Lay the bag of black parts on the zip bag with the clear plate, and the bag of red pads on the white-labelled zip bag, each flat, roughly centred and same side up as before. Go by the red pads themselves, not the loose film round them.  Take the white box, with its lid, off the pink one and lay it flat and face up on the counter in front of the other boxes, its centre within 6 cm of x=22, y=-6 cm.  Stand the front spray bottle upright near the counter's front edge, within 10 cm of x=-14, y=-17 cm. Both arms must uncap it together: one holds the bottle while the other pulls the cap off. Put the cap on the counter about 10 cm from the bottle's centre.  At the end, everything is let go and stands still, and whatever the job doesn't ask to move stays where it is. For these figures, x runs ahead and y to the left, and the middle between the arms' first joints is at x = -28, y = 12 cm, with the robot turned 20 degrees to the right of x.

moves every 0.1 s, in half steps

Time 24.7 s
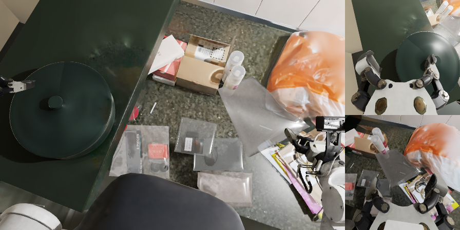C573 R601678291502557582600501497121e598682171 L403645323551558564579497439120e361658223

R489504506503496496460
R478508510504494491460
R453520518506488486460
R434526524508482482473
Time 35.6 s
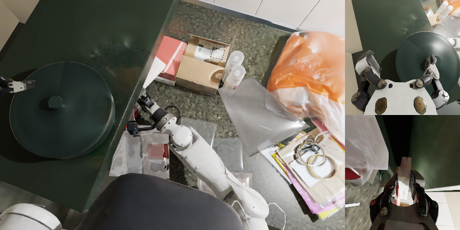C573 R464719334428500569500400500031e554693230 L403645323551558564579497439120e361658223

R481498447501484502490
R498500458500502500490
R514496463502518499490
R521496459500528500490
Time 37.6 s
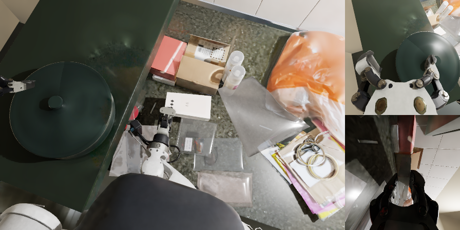C573 R497726320520525595507403524031e545705210 L403645323551558564579497439120e361658223

R549522528482530501490
R531510520491518500490
R514510522498510501490
R507520526497506499490
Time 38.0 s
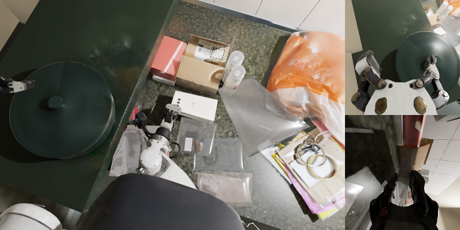C573 R503731325532533589512406531031e539703214 L403645323551558564579497439120e361658223

R506520528497506499490
R507512526
R506508520500504500490
R506506515
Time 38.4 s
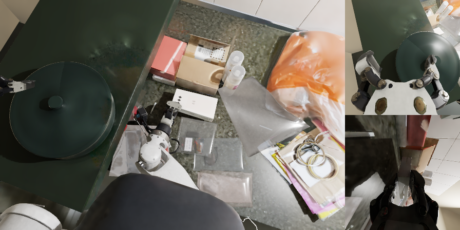C573 R504734328534534588512406531031e536701217 L403645323551558564579497439120e361658223

R501506515
R500506513
R500504513
R500504513
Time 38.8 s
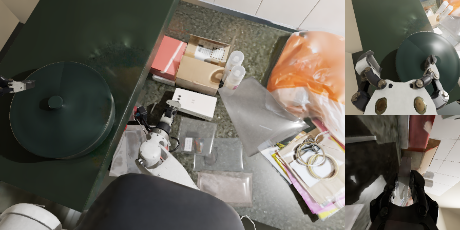C573 R504737330535534587512406532031e534700219 L403645323551558564579497439120e361658223

R502502512
R502498508
R503496505
R502494504
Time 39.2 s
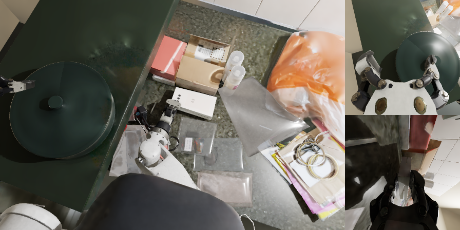C573 R504737331535534587512406532031e533700219 L403645323551558564579497439120e361658223

R502494504
R502494504
R502496504
hold
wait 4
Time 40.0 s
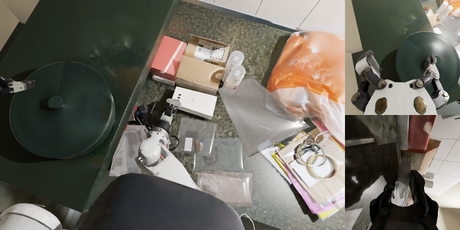C573 R504737332535534587512406531031e534700220 L403645323551558564579497439120e361658223

R501498502492498502540
R499498503484494504540
R501494506476492511540
R504496507470490512532
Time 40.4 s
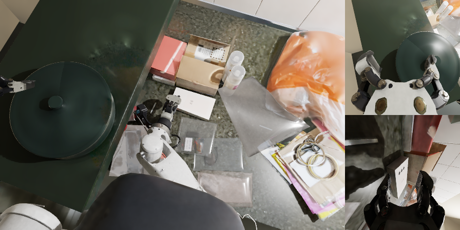C573 R503737332531544584513410542070e535700220 L403645323551558564579497439120e361658223

R503494510468490513518
R502498508467490511509
R504504507467492511500
R500508509467492511500e506478536
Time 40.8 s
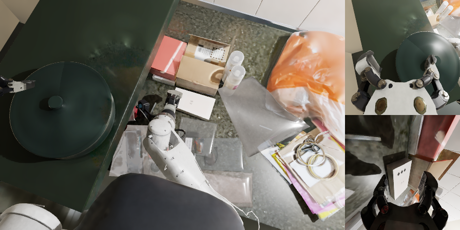C573 R503737334519568571516426566087e536697224 L403645323551558564579497439120e361658223

R501512506466490509500e507474542
R504510507465488507500
R501508490476482506500
R501504472487478505500
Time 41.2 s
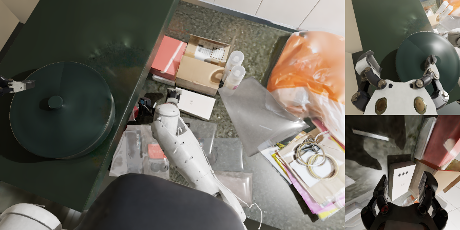C573 R503738334510580559512440579087e537693230 L403645323551558564579497439120e361658223

R509494454496472502500
R514482449503468501500e595518474
R526450452512468501500e623506475
R541422458520468499500
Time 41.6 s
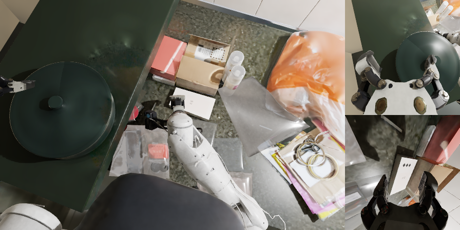C573 R507730325495578562494437578087e556696225 L403645323551558564579497439120e361658223

R536424469518474499500
R526444472512480501500e590474490
R514474483504488500500e559476500
R510494493501494497500
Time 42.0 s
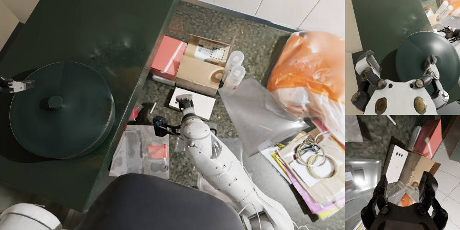C573 R512719322488573568486431571087e570693222 L403645323551558564579497439120e361658223

R495508491
R498510492
R498510492
R498510492
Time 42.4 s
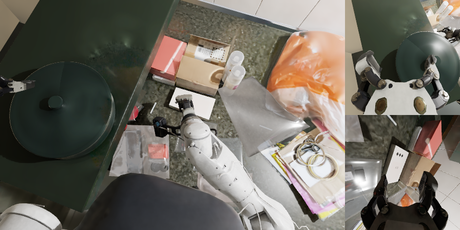C573 R512720321487573567486431571087e571693222 L403645323551558564579497439120e361658223

R497506495
R498506496
R499504498
hold
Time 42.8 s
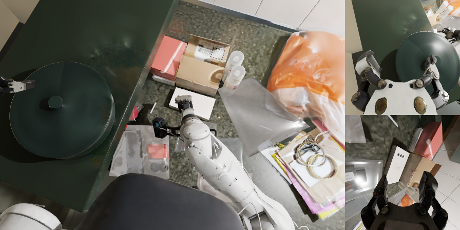C573 R511720321487573567485432572087e571693222 L403645323551558564579497439120e361658223

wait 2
R496498497e503498501
R488490495502494499500e511488508
R476480490504488498500e526474518
R467472481502482499500e539458527
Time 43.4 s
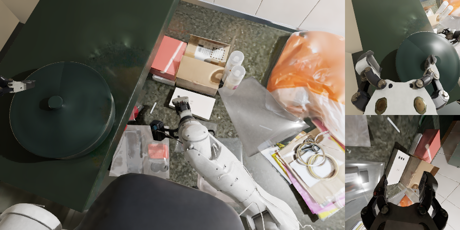C573 R508719319484573566483432571087e573691224 L403645323551558564579497439120e361658223

R468472470501478497500e549444533
R477480458497476495500e558430532
R489494442492476493500e564418529
R509506429485480490500e565406524
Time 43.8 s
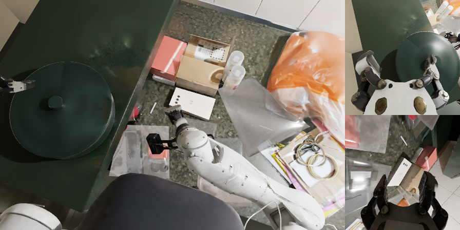C573 R503718307474578557469437572087e586676229 L403645323551558564579497439120e361658223

R535520418480486488500e568398516
R564528411475494486500e565392503
R587532403468502488500e563390491
R600528399467512488500e558390478
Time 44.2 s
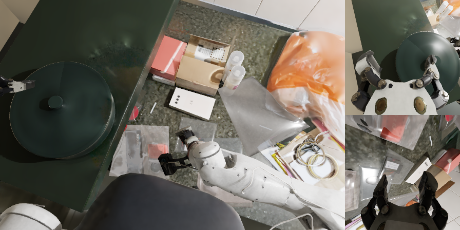C573 R513724290477589540463454581087e597658230 L403645323551558564579497439120e361658223

R608522397465520489500e551396468
R604514394466526491500e543404458
R595504399468530495500e537414451
R579498403470532498500e531428447
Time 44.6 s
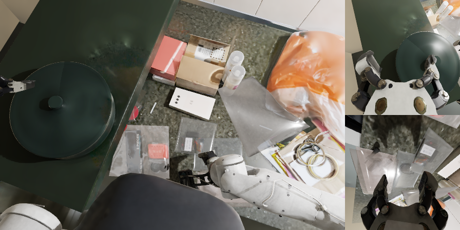C573 R534728264487598516481482596087e607638221 L403645323551558564579497439120e361658223

R564492413473534501500e526440447
R547490423478532501500e519452451
R530488438483526502500e514464458
R519490456488518502500e510476467
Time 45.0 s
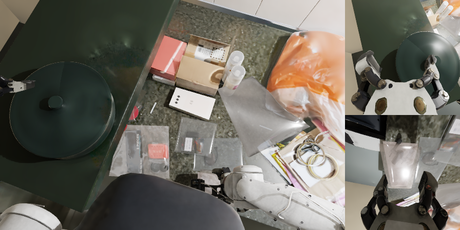C573 R542727249487599502501498600087e611629212 L403645323551558564579497439120e361658223

R510492476492512502500e505486479
R505496493e502494492
hold
hold
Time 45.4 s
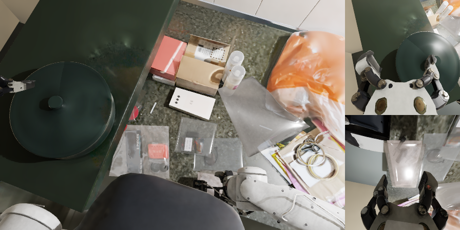C573 R543727247486599500505501600087e611628210 L403645323551558564579497439120e361658223

hold
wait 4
R504528500502502499515
R506554499502502499515
R507564492498502501510
